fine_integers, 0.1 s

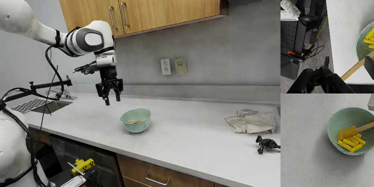R 385 115 212, -12 -8 -99, 95 29 -13, 64. Camera 118 -556 467, 50 80 -32, 80 -57 -17
38456,11544,21231,-18287,-24863,2001,6355

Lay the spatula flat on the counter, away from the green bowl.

40782,11311,20223,-21520,-22690,2578,5794
